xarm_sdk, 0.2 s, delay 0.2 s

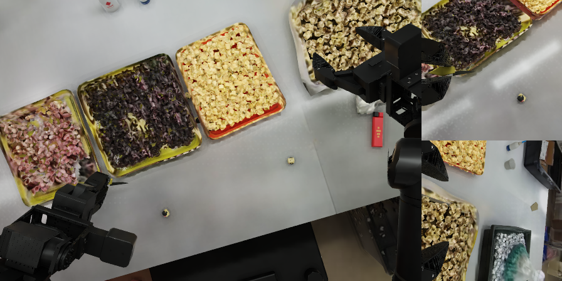R 480 -350 125, 78 19 -59, 24 -97 2, 92. L 330 182 98, 28 -15 -95, -77 55 -31, 15. Camera 284 -79 847, 10 3 -99, -28 -96 -6
right.set_servo_cartesian([479.6, -350.0, 124.6, 178.2, -53.7, 15.5])
right.set_gripper_position(850)
left.set_servo_cartesian([330.2, 182.4, 97.7, -161.6, 1.9, -124.9])
left.set_gripper_position(135)

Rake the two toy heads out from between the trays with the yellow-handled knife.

left.set_servo_cartesian([371.7, 90.5, 117.7, -160.8, 24.4, -140.0])
left.set_gripper_position(0)
